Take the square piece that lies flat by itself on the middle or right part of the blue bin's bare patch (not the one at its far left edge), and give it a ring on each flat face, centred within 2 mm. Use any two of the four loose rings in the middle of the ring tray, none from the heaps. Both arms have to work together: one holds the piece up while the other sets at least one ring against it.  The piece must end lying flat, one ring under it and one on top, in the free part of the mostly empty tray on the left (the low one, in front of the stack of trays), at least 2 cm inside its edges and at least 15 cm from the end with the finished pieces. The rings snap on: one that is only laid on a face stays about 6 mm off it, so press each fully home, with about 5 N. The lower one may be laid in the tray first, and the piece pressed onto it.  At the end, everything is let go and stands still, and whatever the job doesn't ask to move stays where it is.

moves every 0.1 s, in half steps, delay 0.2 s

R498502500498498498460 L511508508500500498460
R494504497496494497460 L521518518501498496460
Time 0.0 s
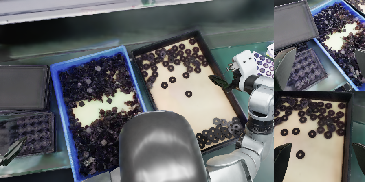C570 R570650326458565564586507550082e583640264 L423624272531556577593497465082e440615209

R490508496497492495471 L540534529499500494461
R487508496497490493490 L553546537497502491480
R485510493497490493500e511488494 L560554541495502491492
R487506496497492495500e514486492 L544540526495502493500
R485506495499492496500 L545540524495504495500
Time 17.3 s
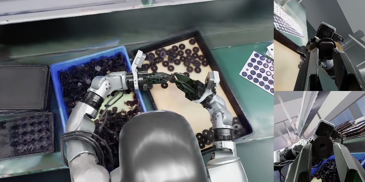C570 R530641317419455537515546588027e567655253 L528641317599485504491422438018e461639277

R494498499 L505500497
R496498499 L505500497500502500524
R500498498 L505500497500502500524
L502500498502502500519
R499496494 L502504500
R501496494499496492490 L500506502
R505498493499496484490 L495506503
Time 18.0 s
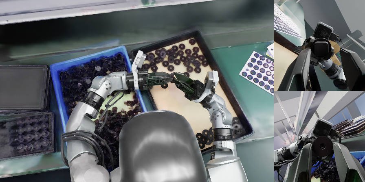C570 R530641318418457538516547587027e568654253 L529640316599484502488422438040e461639277

R515500494497496469490 L487504504
R526508500495500461490 L479500507
R526522515494500454490 L467498513498492498500
R518532523493500456490 L461498514497486495500
R507540532491502456490 L457494515494480489500
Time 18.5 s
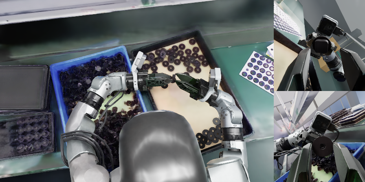C570 R532642317410477536523544587027e574651255 L527641316599485501489422439041e460639276

R499546532490504454490 L459488515492476485500
R491544531492502454490 L459484515491472482500
R489542531492502454490 L459482515491472482500
R487542528492500454490 L457480515493472483500
R487544526492502452490 L459478515493472483500e495534461
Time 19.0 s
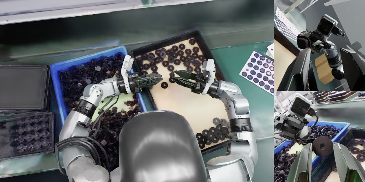C570 R530651324407510536537538585027e577646261 L520642317595477519491418444041e456644270

R487546526494502452490 L461480516493472483500e503538458
R488546524494502452490 L463480516492472485500
R490546525492502452490 L469486513495476491500
R494548523492502452490 L478486508496480489500
R496550522492504452490 L487490506497488493500e515520482
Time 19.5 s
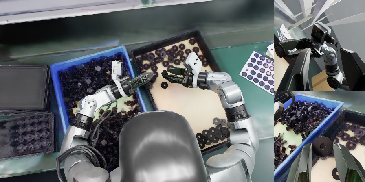C570 R525660328416543533547527584027e576641270 L513639319587468538491415449041e455650262

R501554520492504452490 L491494505499492496500e518518489
R506536515493504468490 L491500505
R508534512494504473490 L491506505
R508530512496506473490 L494506501
R504528513496504473490 L496506501
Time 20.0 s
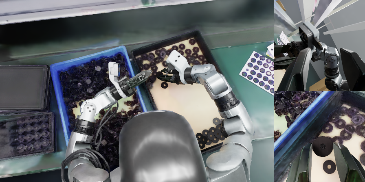C570 R523669331431567529552517584027e572638278 L512637320584465542490415449041e457653259

R506520511497504479490 L496504501
R510516512497504481490 Le512508498
R510512510499504482490 Le516510499
R508512512499504480490
R509512510499504482490
